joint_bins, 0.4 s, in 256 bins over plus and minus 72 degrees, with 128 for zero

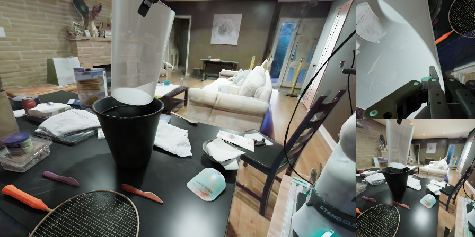R joints -15 -25 21 -114 23 121 -57, 540 146 587, 48 24 -84, -77 57 -28, 6. Camera 159 505 522, 52 -74 -41, -80 -59 6

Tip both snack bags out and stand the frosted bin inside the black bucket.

127 147 135 130 118 134 129 1
